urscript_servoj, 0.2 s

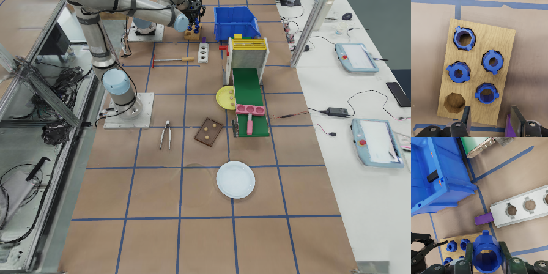R joints 128 -83 117 -156 -81 62, 375 131 226, 32 44 -84, -29 -80 -53, 32. L joints -77 -82 -135 -53 90 -78, 372 320 113, 0 0 -100, 100 4 0, 49. Camera 427 -1124 998, 0 50 -87, 100 -1 -1
servoj([2.2275, -1.4481, 2.0363, -2.7269, -1.4215, 1.0738]) # right
rq_move(162) # right
servoj([-1.3412, -1.4232, -2.3608, -0.9239, 1.5722, -1.3615]) # left
rq_move(113) # left

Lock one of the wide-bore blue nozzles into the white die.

servoj([2.2576, -1.1631, 1.7324, -2.3605, -1.5251, 0.8688]) # right
rq_move(254) # right
rq_move(111) # left
